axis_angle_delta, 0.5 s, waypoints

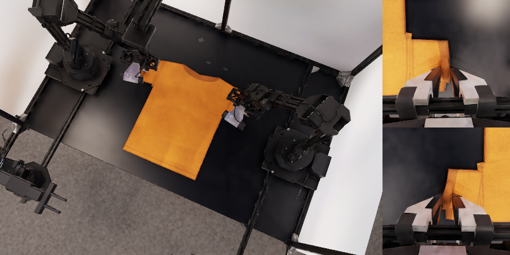R 100 -219 21, 0 -1 -100, 20 98 -1, 13. L 97 236 22, 0 4 -100, -20 98 4, 12. Camera -354 -192 1281, 23 10 -97, 40 -91 0

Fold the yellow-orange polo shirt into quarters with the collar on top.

right position: 0.0 0.0 0.0; gripper: 0.0
left position: -0.1 -3.7 6.0; rotation: 0.94 -0.29 -0.18 17.1; gripper: 0.0
